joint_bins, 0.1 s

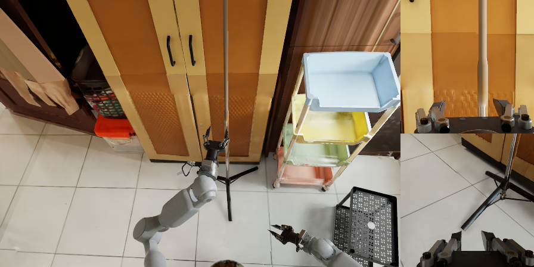R joints -13 3 -54 113 56 -4 -18, 400 -210 337, 45 65 -62, 82 -57 0, 28. L joints -4 -66 12 -105 -71 39 -55, 700 53 816, 99 -15 0, -15 -99 1, 69. Camera -6 -2 1839, 55 11 -83, 7 -99 -9

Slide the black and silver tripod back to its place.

128 128 128 128 128 128 128 76 126 127 130 127 124 129 123 183
